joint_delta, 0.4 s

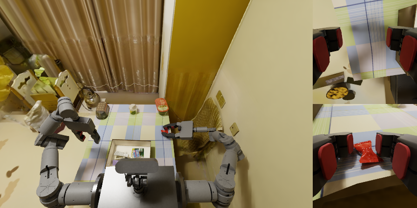R joints -28 55 139 37 26 67 -138, 579 -178 499, 22 88 -42, 97 -24 -1, 57. L joints -165 -61 134 -99 -80 130 -51, 400 429 668, -1 0 -100, -20 -98 0, 106. Camera -122 -49 1695, 66 -4 -75, -2 -100 3

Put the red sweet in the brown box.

R498502501496502501499478 L500500500500500500500501
